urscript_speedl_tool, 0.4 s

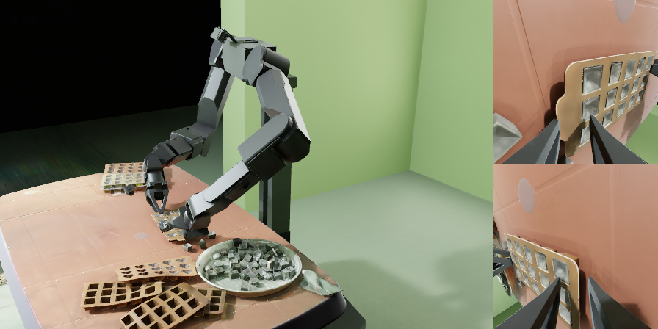R -287 789 1703, 21 76 -62, -28 65 70, 29. L -181 787 1536, -30 78 55, -33 -63 70, 29. Base. Camera 810, 0 34 94, 100 0 0

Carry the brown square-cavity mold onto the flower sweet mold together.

speedl(in_tool([-0.003, -0.016, 0.009, 0.00, -0.01, -0.05]), a=5) # right
rq_move(181) # right
speedl(in_tool([-0.004, 0.017, 0.014, -0.03, -0.01, 0.00]), a=5) # left
rq_move(182) # left
set_base([0.000, 0.000, 0.000])
